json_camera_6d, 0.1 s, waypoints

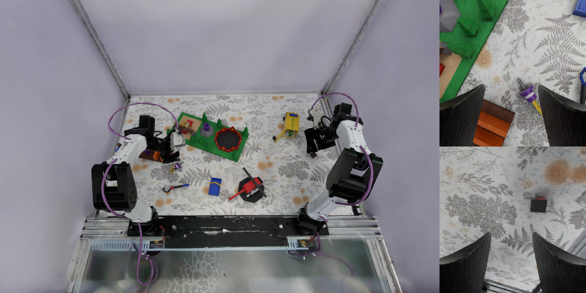R 421 10 974, -18 21 96, 93 -27 24, 56. L -186 26 980, 73 16 67, 15 91 -39, 69. Camera 965, -2 -51 -86
{"right": {"position": [0.421, 0.010, 0.974], "rotation": [-0.305, -0.942, 0.143, 0.934, -0.266, 0.237], "gripper": 0.056}, "left": {"position": [-0.186, 0.026, 0.980], "rotation": [0.672, -0.379, -0.636, 0.150, 0.911, -0.385], "gripper": 0.069}}

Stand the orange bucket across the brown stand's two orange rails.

{"right": {"position": [0.458, 0.018, 0.999], "rotation": [-0.327, -0.918, 0.224, 0.941, -0.293, 0.172], "gripper": 0.055}, "left": {"position": [-0.227, -0.012, 1.002], "rotation": [0.786, -0.379, -0.488, 0.244, 0.916, -0.319], "gripper": 0.085}}
